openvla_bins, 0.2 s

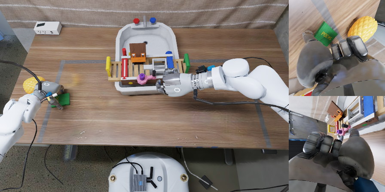R 84 -69 771, -31 -49 81, 94 -28 19, 32, tips -50 -141 234, -47 -180 234, -20 -142 134, 1 -143 131, 21 -149 123. L -423 22 931, -24 49 84, -20 -87 45, 82, tips -76 120 219, -78 218 219, -32 149 122, -11 150 120, 9 156 112. Camera 845, -1 -46 -89

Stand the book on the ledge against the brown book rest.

128 128 128 128 128 128 91 128 128 128 128 128 128 128 128 128 128 128 128 128 128 128 129 128 127 128 128 129 108 132 137 129 132 118 130 128 128 128 128 128 128 128 128 128
